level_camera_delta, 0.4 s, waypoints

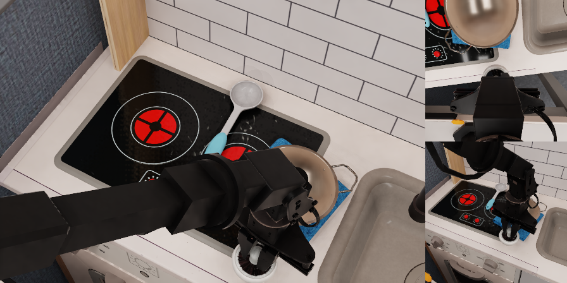R 44 530 219, -3 100 0, 79 3 -61, 11. Camera 595, 0 84 55, 100 0 0

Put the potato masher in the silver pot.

R503488501501501497489
